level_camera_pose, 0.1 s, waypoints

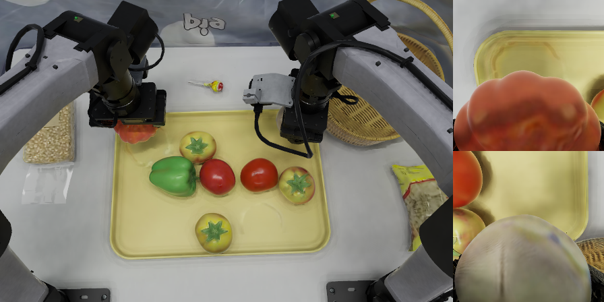R 136 592 256, 1 100 -3, 18 3 98, 71. L -163 623 269, 0 100 0, 100 0 3, 82. Camera 721, 1 95 32, 100 -1 0
R534648314501600497518503598071 L459656317500600500600500503082

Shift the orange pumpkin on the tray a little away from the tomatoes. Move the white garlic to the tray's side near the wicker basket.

R535653318501600498511502599065 L458658316499600498600501503076
